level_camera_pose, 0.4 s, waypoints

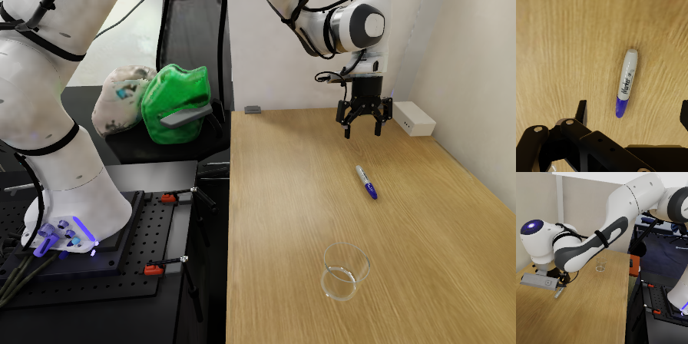R 291 407 651, 4 95 -31, 99 0 14, 87. Camera 529, 0 63 77, 100 1 0
R573602413504595469599500514087

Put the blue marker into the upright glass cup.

R577603415502594466600500508087
